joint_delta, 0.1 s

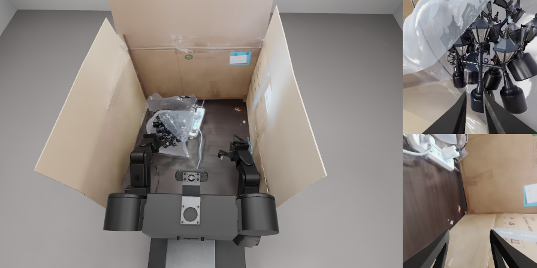R joints 1 2 -6 -131 72 60 -5, 403 -177 186, 92 24 -30, 34 -16 93, 51. L joints 10 -7 5 109 -70 -68 -2, 468 219 88, 78 -13 -61, -62 -11 -78, 21. Camera -139 -39 1207, 49 2 -87, 2 -100 -1

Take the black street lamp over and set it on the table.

R500500500500500500500501 L505506488463493525498501
